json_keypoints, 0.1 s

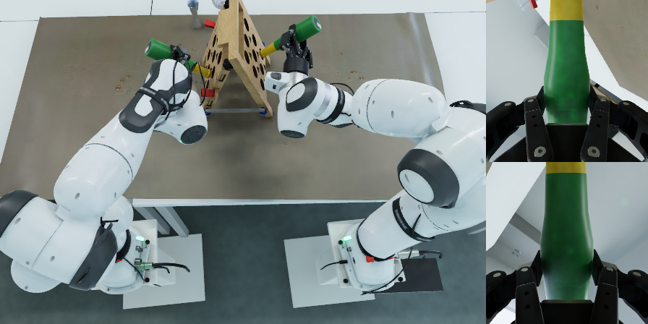R 572 -178 278, 99 -11 4, 4 66 75, 55. L 502 215 269, 92 30 -25, -38 59 -71, 55. Camera -228 -16 1160, 39 1 -92, -1 -100 -2
{"right": {"points": [452.4, -164.6, 273.7, 570.0, -202.3, 250.3, 573.2, -152.9, 306.5]}, "left": {"points": [390.9, 179.4, 299.0, 487.3, 237.1, 242.4, 516.0, 192.7, 296.1]}}

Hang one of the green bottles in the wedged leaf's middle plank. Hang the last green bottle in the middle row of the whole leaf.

{"right": {"points": [449.2, -155.4, 276.5, 568.6, -175.7, 269.7, 568.8, -153.3, 296.3]}, "left": {"points": [392.9, 174.1, 307.4, 499.5, 218.7, 270.5, 511.4, 197.0, 296.1]}}
